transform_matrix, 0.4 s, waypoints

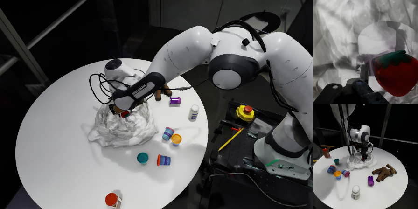R 713 47 27, 0 0 -100, 63 77 0, 62. Camera 327 497 860, 24 -55 -80, -92 -40 0
matrix: -0.773 0.635 -0.003 0.713 0.635 0.773 0.002 0.047 0.004 0.000 -1.000 0.027; gripper: 0.062

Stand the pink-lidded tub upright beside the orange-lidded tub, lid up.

matrix: -0.773 0.634 -0.003 0.702 0.634 0.773 0.003 0.049 0.004 0.000 -1.000 0.054; gripper: 0.067
